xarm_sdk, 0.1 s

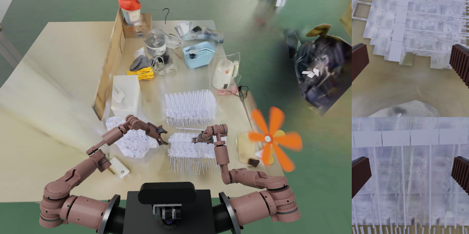R 481 -212 51, 28 1 -96, -7 -100 -3, 81. L 500 24 86, 4 -61 -79, -100 -6 0, 81. Camera -138 -23 1267, 57 -1 -82, -2 -100 0
right.set_servo_cartesian([481.3, -212.2, 50.6, -178.2, -16.5, -4.4])
right.set_gripper_position(844)
left.set_servo_cartesian([499.8, 24.1, 86.1, 179.8, -37.5, -86.3])
left.set_gripper_position(843)

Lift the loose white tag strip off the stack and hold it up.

right.set_servo_cartesian([476.8, -182.2, 47.6, -180.0, -17.0, -3.8])
left.set_servo_cartesian([499.8, 24.2, 86.0, 179.8, -37.6, -86.4])
